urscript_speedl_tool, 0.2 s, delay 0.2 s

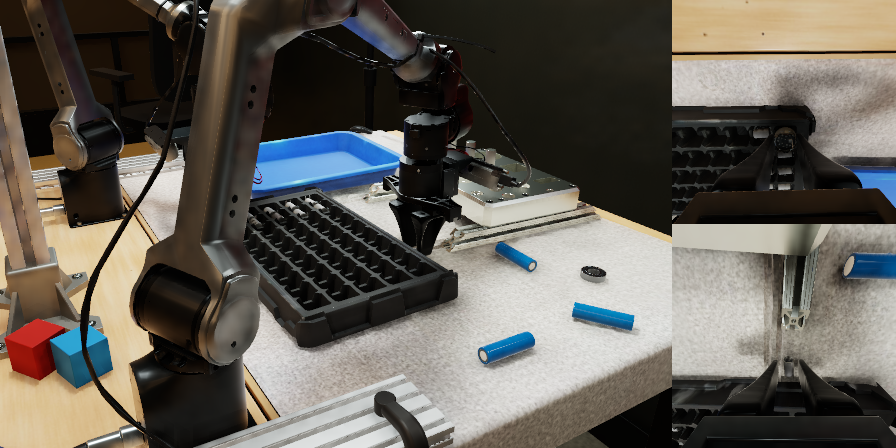R 115 357 751, 2 100 1, 52 0 -86, 25. L -168 329 828, 1 100 1, -51 0 86, 27. Camera 375, 0 40 92, 100 0 0

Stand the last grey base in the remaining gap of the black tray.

speedl(in_tool([0.002, 0.000, -0.001, 0.00, 0.01, 0.03]), a=5) # right
rq_move(190) # right
speedl(in_tool([0.000, 0.000, 0.002, 0.00, 0.00, 0.00]), a=5) # left
rq_move(203) # left
